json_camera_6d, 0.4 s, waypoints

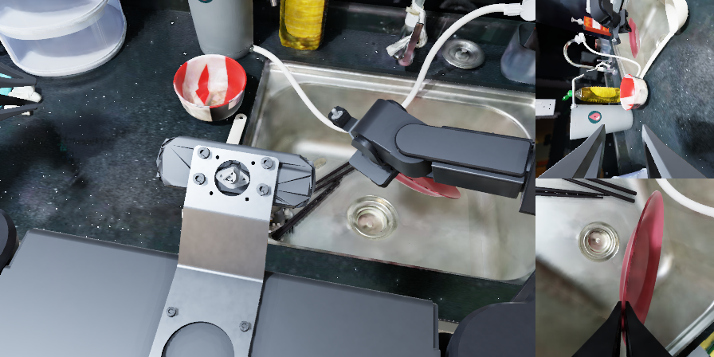R 207 -22 788, 31 28 91, 64 -77 2, 3. L -325 -115 623, 91 0 41, -27 75 61, 35. Camera 660, 0 -54 -84
{"right": {"position": [0.207, -0.022, 0.788], "rotation": [-0.702, -0.581, 0.412, 0.643, -0.765, 0.016], "gripper": 0.003}, "left": {"position": [-0.325, -0.115, 0.623], "rotation": [0.308, 0.664, -0.681, -0.272, 0.747, 0.606], "gripper": 0.035}}

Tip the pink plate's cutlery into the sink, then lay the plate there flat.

{"right": {"position": [0.208, -0.013, 0.794], "rotation": [-0.483, -0.731, 0.482, 0.774, -0.614, -0.156], "gripper": 0.000}, "left": {"position": [-0.326, -0.114, 0.624], "rotation": [0.315, 0.665, -0.677, -0.269, 0.746, 0.609], "gripper": 0.036}}
